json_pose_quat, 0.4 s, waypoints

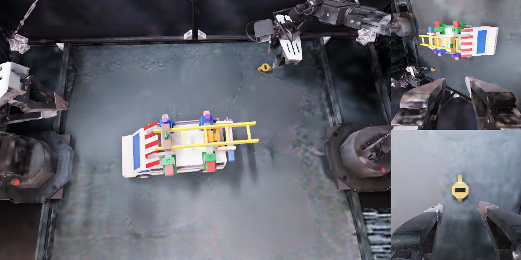R 307 -238 69, -2 26 -97, 100 8 0, 43. L 14 254 380, 3 -58 -82, -3 82 -58, 29. Camera -188 29 822, 34 -2 -94, -3 -100 1
{"right": {"position": [0.307, -0.238, 0.069], "rotation": [0.095, -0.672, -0.729, -0.089], "gripper": 0.043}, "left": {"position": [0.014, 0.254, 0.380], "rotation": [0.010, -0.017, 0.953, -0.303], "gripper": 0.029}}

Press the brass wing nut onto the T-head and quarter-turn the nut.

{"right": {"position": [0.308, -0.227, 0.025], "rotation": [0.095, -0.683, -0.719, -0.094]}}
